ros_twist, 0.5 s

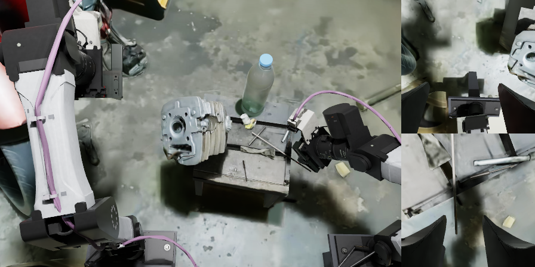R 247 -141 52, 39 43 -82, 81 -59 7, 45. L 276 356 302, 45 0 -89, 1 -100 0, 87. Camera -71 132 872, 41 1 -91, 2 -100 0

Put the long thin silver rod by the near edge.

right_twist: {linear: {x: -0.003, y: 0.002, z: -0.017}, angular: {x: -0.03, y: 0.04, z: 0.00}}
right_gripper: {position: 0.043}
left_twist: {linear: {x: 0.000, y: 0.000, z: 0.000}, angular: {x: 0.00, y: 0.00, z: 0.00}}
left_gripper: {position: 0.087}
